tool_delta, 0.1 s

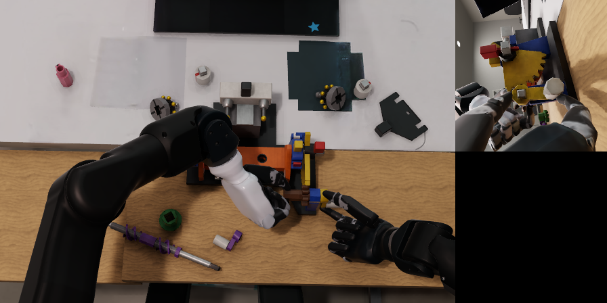R 170 1057 298, -73 11 67, 2 99 -15, 50, tips 11 86 165, 12 155 178, -5 101 117, -19 108 113, -38 117 111. L 100 1046 307, 79 52 31, -7 59 -80, 17, tips 11 105 157, 12 150 161, 26 112 111, 34 109 111, 57 108 108. Camera 1117, 0 94 35, 100 0 0

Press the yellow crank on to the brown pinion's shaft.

R496500502500499501484t500500500i500500500m500500500 L505499502501501499483t500500500i500499500m500500500
